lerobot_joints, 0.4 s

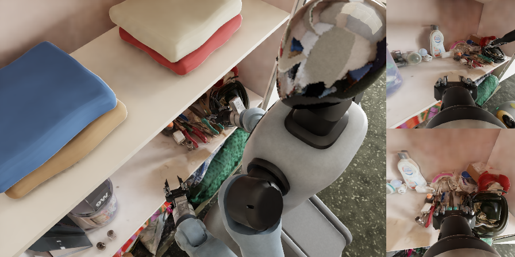R joints -76 59 0 127 45 -30 55, 409 -180 106, 78 -7 -62, -8 -100 0, 43. L joints 101 -69 -31 -116 -7 6 21, 328 147 58, 76 -46 -46, -52 -86 0, 45. Camera -46 445 1124, 37 -42 -83, -75 -66 0
{"right_j1.pos": -75.8, "right_j2.pos": 59.1, "right_j3.pos": 0.5, "right_j4.pos": 127.1, "right_j5.pos": 45.5, "right_j6.pos": -29.7, "right_j7.pos": 55.2, "right_grip.pos": 41, "left_j1.pos": 101.3, "left_j2.pos": -69.1, "left_j3.pos": -31.1, "left_j4.pos": -116.5, "left_j5.pos": -6.5, "left_j6.pos": 6.3, "left_j7.pos": 20.7, "left_grip.pos": 44}

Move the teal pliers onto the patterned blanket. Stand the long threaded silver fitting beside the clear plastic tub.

{"right_j1.pos": -75.8, "right_j2.pos": 59.1, "right_j3.pos": 0.5, "right_j4.pos": 127.1, "right_j5.pos": 45.5, "right_j6.pos": -29.7, "right_j7.pos": 55.2, "right_grip.pos": 41, "left_j1.pos": 91.0, "left_j2.pos": -69.0, "left_j3.pos": -19.1, "left_j4.pos": -116.4, "left_j5.pos": -0.3, "left_j6.pos": 13.0, "left_j7.pos": 23.5, "left_grip.pos": 44}
